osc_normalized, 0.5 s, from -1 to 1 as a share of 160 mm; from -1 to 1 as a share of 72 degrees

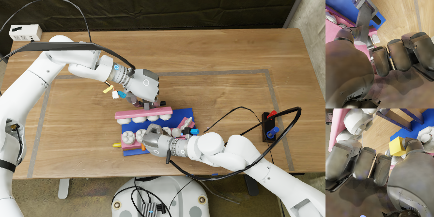R 437 11 132, 86 9 -50, 8 -100 -4, 21, tips -62 -149 226, -59 -181 227, -31 -146 129, -10 -149 126, 9 -156 117. L 502 34 222, 18 2 -98, 7 -100 -1, 15, tips -48 152 215, -48 178 218, -20 149 122, 1 151 118, 20 157 110. Camera 107 0 1036, 42 -2 -91, -6 -100 0

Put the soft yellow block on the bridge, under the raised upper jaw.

[0.003, -0.003, -0.028, 0.000, 0.000, 0.000, 1.00, 0.000, 0.000, 0.000, 0.000, 0.000, 0.000, 0.000, 0.000, 0.000, 0.000, 0.000, 0.000, 0.000, 0.000, 0.000, -0.010, 0.000, -0.010, 0.000, 0.005, -0.003, 1.00, 0.000, 0.000, 0.000, 0.000, 0.000, 0.000, 0.000, 0.000, 0.000, 0.000, 0.000, 0.000, 0.000, 0.000, 0.000]
